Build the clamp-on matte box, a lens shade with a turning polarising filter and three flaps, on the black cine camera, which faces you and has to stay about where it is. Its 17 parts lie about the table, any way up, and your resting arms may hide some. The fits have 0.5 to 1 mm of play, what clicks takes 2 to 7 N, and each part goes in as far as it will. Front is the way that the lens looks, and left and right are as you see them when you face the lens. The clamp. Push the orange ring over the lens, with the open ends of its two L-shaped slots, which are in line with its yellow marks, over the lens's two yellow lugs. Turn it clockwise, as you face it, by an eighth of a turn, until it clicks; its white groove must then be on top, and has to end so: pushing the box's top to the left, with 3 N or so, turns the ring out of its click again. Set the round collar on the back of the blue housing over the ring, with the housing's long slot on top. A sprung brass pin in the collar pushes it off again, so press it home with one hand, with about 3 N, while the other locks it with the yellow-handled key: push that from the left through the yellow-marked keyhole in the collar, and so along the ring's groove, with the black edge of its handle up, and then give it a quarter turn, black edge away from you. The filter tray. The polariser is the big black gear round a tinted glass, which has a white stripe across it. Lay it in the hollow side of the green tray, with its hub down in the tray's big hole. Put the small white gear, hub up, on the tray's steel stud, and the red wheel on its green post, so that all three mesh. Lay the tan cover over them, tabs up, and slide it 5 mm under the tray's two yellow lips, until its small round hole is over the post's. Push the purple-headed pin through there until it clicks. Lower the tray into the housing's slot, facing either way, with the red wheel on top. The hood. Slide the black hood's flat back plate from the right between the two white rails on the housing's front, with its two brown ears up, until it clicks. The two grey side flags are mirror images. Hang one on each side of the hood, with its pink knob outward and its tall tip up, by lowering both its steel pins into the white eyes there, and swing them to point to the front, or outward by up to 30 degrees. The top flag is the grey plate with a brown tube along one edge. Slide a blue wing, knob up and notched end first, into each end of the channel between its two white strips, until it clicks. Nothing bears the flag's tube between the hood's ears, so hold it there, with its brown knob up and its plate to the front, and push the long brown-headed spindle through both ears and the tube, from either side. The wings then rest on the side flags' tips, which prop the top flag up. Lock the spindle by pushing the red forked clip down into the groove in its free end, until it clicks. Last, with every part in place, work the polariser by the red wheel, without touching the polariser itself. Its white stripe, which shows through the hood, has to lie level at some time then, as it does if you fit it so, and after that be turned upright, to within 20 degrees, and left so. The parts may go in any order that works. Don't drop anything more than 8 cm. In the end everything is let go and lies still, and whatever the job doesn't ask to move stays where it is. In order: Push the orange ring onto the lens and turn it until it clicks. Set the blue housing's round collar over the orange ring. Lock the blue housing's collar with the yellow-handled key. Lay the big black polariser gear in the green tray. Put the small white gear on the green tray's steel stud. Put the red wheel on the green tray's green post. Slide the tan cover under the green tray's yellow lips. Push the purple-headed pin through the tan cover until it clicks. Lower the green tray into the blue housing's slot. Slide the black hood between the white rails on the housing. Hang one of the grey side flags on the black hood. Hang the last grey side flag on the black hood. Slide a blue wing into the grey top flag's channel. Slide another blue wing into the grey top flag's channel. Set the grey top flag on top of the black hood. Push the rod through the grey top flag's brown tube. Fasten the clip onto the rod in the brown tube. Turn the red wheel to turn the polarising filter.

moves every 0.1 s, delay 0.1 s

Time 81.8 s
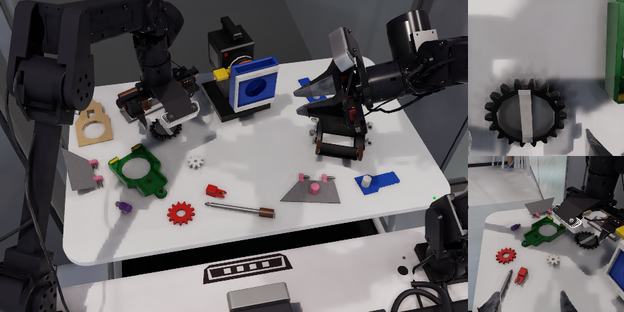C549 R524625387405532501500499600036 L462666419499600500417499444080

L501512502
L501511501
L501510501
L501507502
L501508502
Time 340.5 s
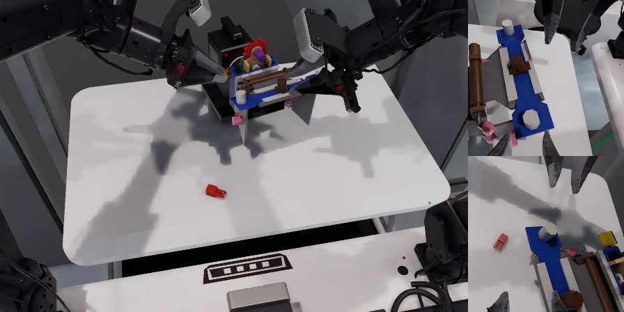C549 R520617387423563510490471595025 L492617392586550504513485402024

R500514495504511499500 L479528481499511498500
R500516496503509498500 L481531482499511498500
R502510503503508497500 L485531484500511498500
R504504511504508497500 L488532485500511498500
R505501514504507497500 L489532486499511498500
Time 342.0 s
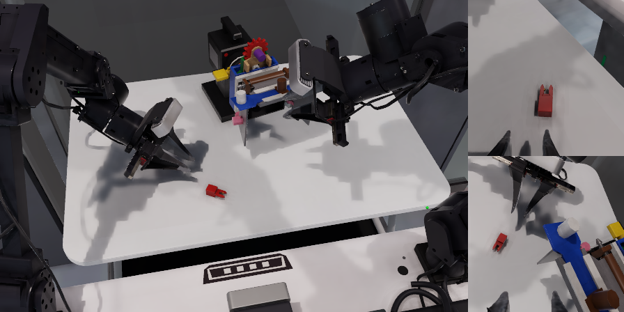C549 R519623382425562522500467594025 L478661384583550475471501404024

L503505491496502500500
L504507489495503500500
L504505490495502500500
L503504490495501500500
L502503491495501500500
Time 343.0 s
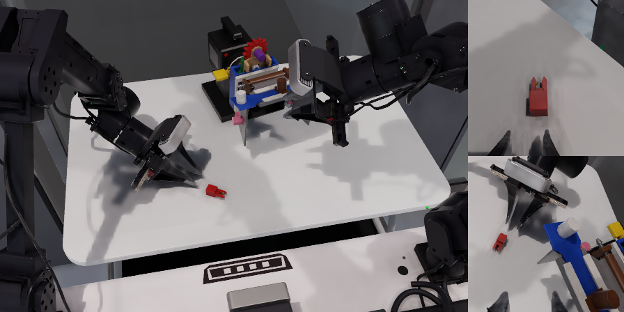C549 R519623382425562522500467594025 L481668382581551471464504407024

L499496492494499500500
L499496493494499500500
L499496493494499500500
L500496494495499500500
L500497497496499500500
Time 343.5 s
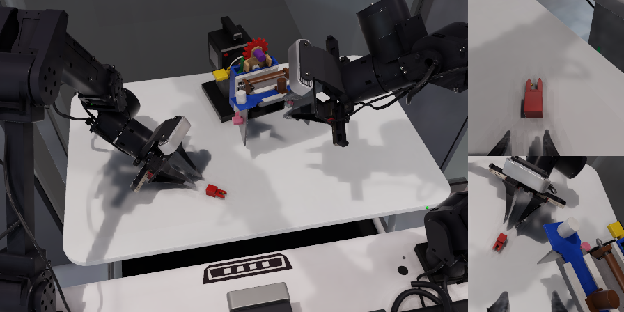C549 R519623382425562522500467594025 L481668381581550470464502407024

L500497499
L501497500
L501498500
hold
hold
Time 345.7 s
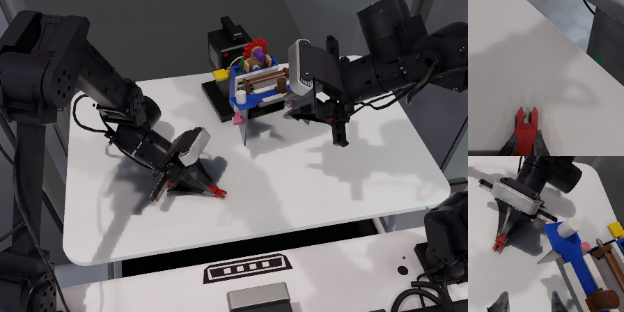C549 R519623382425562522500467594025 L489672377581549468463499407014

L501503500500500500493
L500502499500500500493
L500502499
L500502499
L499502500
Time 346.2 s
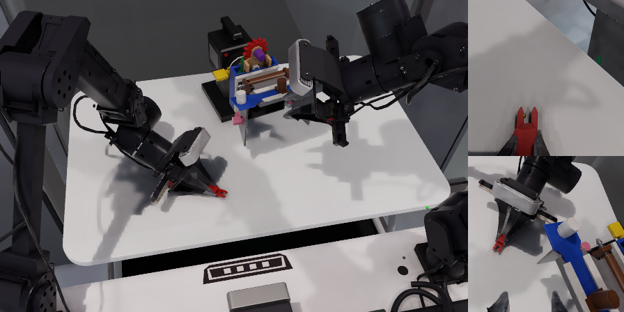C549 R519623382425562522500467594025 L490672377581549468464500407014

L499502499
L499502499
L499502500
L499502500
L499502500
L499502500
L499502500
L499502500
L499502500
L495487502501499502490
L491473503501497504490
L487454507500492507490
L485443510499487509490
L483441511499484511490
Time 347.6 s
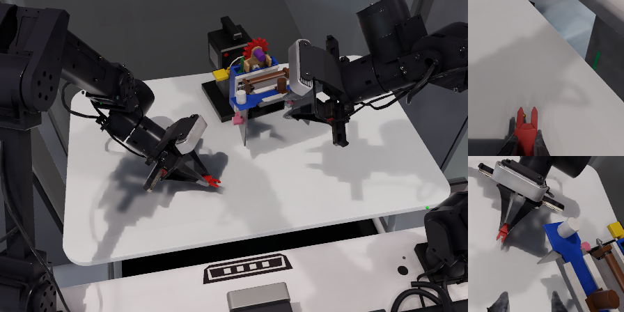C549 R519623382425562522500467594025 L486662379578557473468499405014

L483443510498484511490
L483443511498484511490
L482443511498484511490
L489464505481473509490
L497484499465461505490
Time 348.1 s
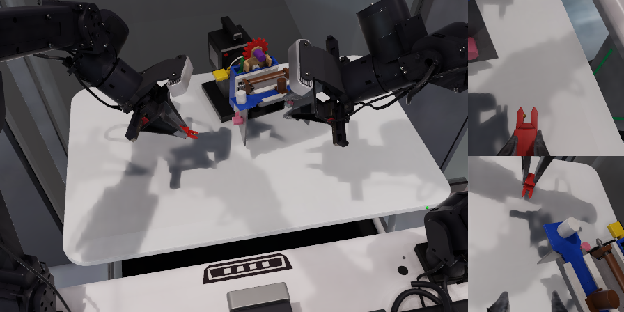C549 R519623382425562522500467594025 L477637385568572491495492400014

L500496497456454504490
L502494499455452503490
L502493500455452503490
L503493501455452502490
L502493501455451502490
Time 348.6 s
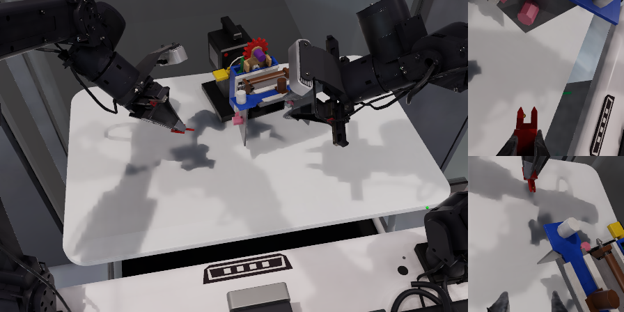C549 R519623382425562522500467594025 L476636384567574491558440445014

L503493501455451502490
L503493501455451502490
L503493501455452502490
L503493501455452502490
L503493501455452502490
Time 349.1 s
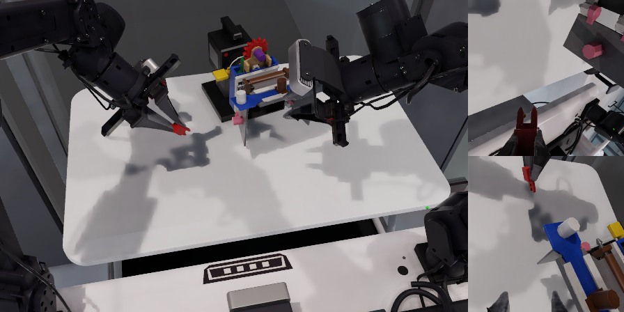C549 R519623382425562522500467594025 L476637384567574491569442544014

L503492501455451502490
L503492500455451502490
L503493500455451502490
L503492501456451502490
L514485510474464503490
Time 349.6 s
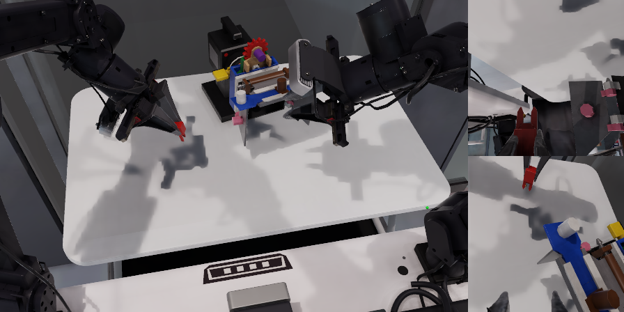C549 R519623382425562522500467594025 L476637384567574491512501599014

L524479519492478504490
L529476525503486505490
L528478525505487506490
L527480525504487507490
L528480525504488507490
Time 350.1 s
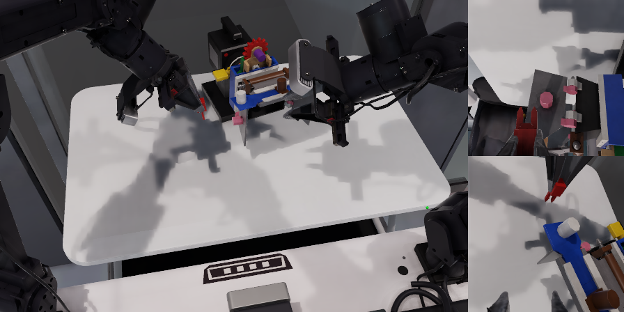C549 R519623382425562522500467594025 L486631393559581504479510597014

L517486516503492503490
L515489513502493503490
L516489515502492503490
L520487514503493503490
L516488511503494502490
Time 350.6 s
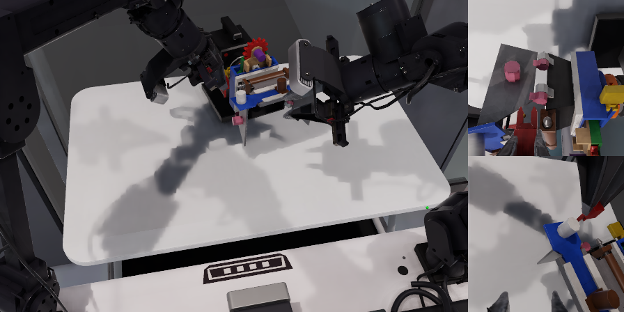C549 R519623382425562522500467594025 L495627402549586516466502594014

L512490510502495502490
L508492506501496501490
L507494504
L507496504
L507496505
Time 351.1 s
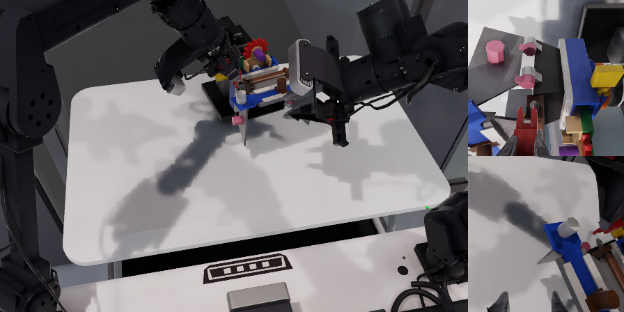C549 R519623382425562522500467594025 L500626406543588520461498592014

L507496505501499498490
L508495505
L509495505
L507494504
L504493502
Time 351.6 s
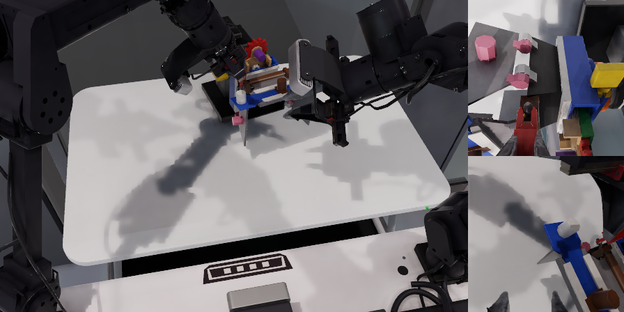C549 R519623382425562522500467594025 L502627408542589520460498592014

L503492501
L503492501
L503492501
L503492501
L503492501
L502493501
L501495500
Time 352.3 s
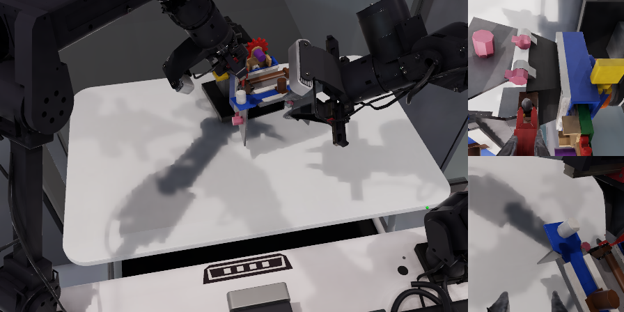C549 R519623382425562522500467594025 L502627408543588521460498591014

L501498500
hold
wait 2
L500501500500498501490
L499503499500497501490
L499504499
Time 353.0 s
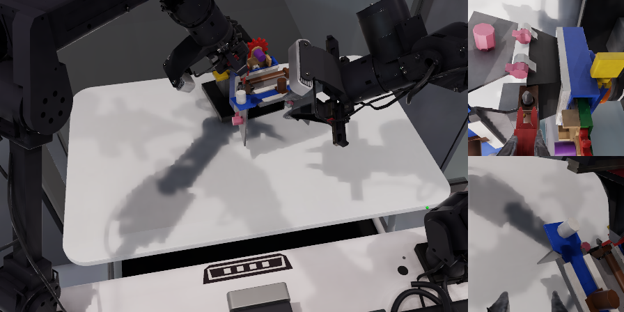C549 R519623382425562522500467594025 L503626408544587522459498591014

L499504500
L499504500
L499505500
L499505500
L499503500
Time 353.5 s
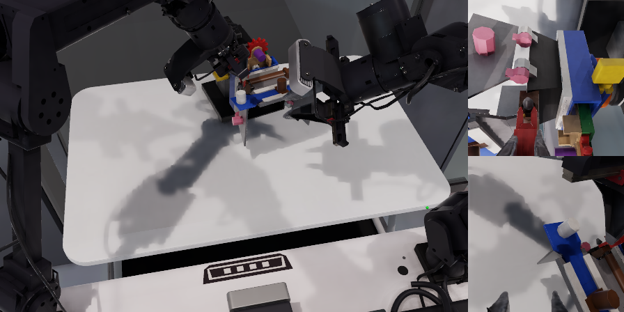C549 R519623382425562522500467594025 L503627408543587522458498591014

L499503500
L499503500
L499504500
L499504500
L499504500
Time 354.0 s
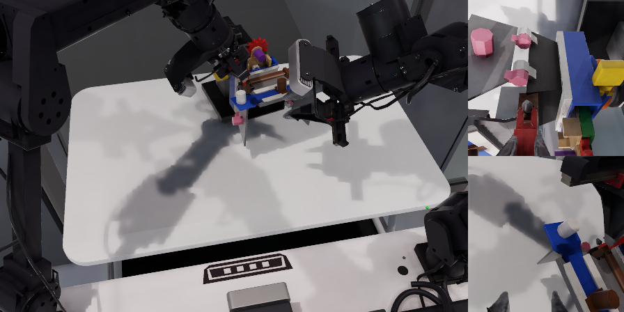C549 R519623382425562522500467594025 L503628408543587522458498591014

L499506500
L499507500
L498508500
L498509500
L498510500
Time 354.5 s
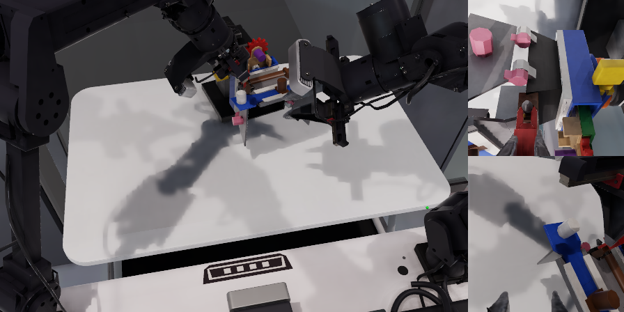C549 R519623382425562522500467594025 L503628408544587523458497591014

L498510500
L500500500500500500490
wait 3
L499501500
L498501500
L498501499
L498501499
L497502499
L497503499
L498504499
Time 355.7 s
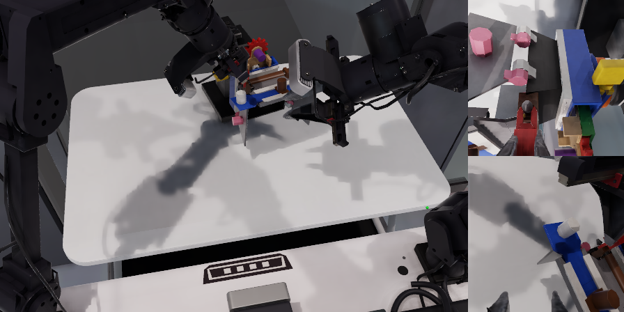C549 R519623382425562522500467594025 L503628408545586524458497591015

L498504499
L498505499
L498507499
L498508499
L498509500
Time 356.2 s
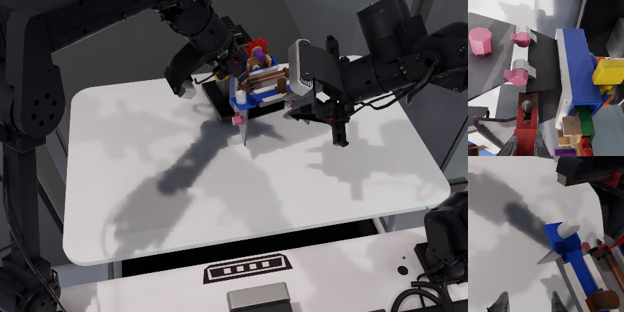C549 R519623382425562522500467594025 L503628408545586524458497590015

L497510500
L497511500
L500500500500500500490
hold
hold
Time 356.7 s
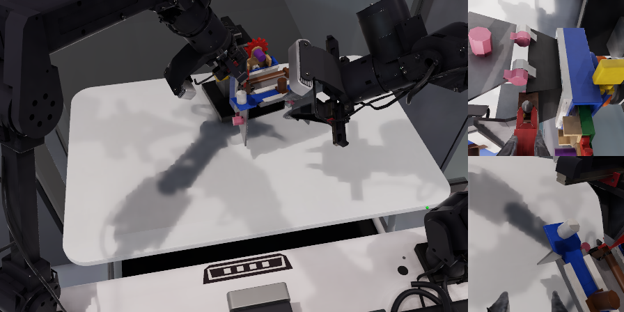C549 R519623382425562522500467594025 L503628408546585524458497591015

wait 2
L499500500499500502490
L499498499498500503490
L499498499499500503490
hold
L500502499
L500503499
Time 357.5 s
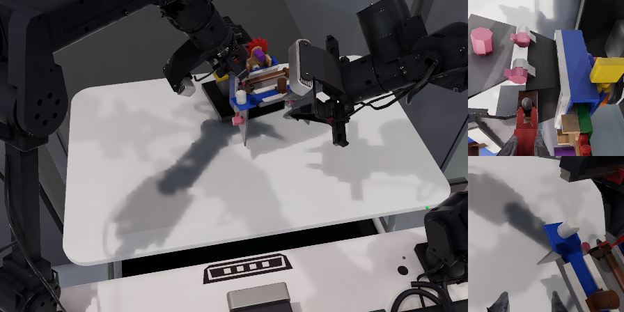C549 R519623382425562522500467594025 L502627408543587524457497590015

L500502500
hold
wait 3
L500501500
L501502500
L501503500
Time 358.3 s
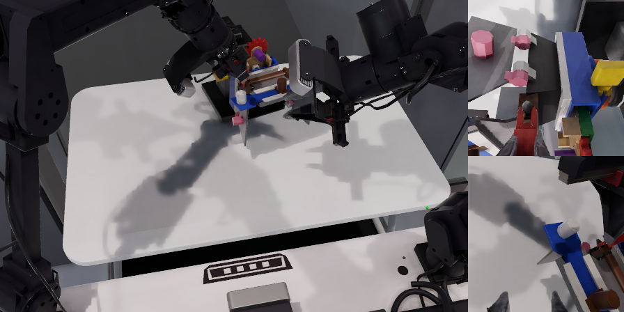C549 R519623382425562522500467594025 L502628408543587523457497590015

L501503500
L500503500
L500503500
L500504500
L499505500
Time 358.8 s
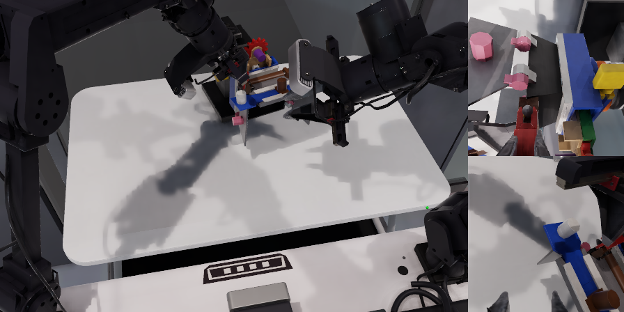C549 R519623382425562522500467594025 L503629408544587523458497591015

L498506500
L498505500
L499503500
L498503499
L498503499
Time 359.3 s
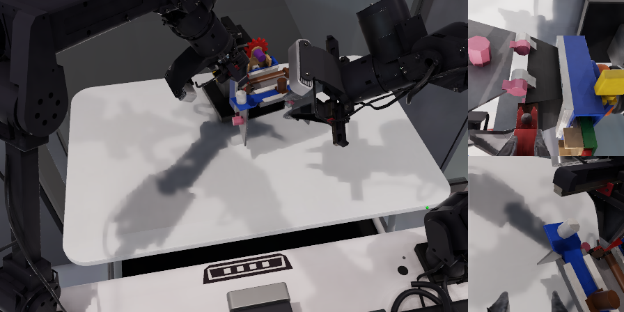C549 R519623382425562522500467594025 L503630408544587524457497590015

L498503500
L498503499
L498503499
L498503499
L498503499
L498503499
